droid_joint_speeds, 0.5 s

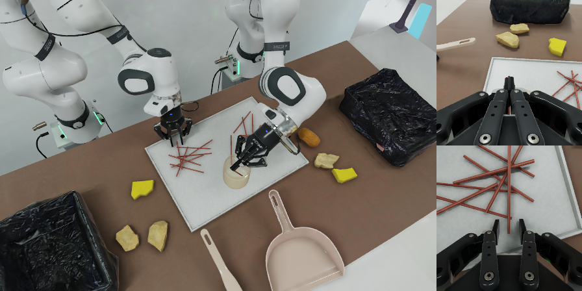R joints -8 -15 59 -155 -14 155 78, 315 -99 18, 33 -8 -94, -24 -97 0, 33. L joints -31 12 3 -120 -90 131 125, 553 7 133, 13 -88 -46, -99 -15 0, 2. Camera 906 -237 961, -46 24 -85, 46 89 0

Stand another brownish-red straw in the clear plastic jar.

[0.00, -0.01, 0.00, -0.01, -0.01, 0.01, 0.01, 1.00, 0.00, 0.00, 0.00, 0.00, 0.00, -0.01, 0.01, 1.00]
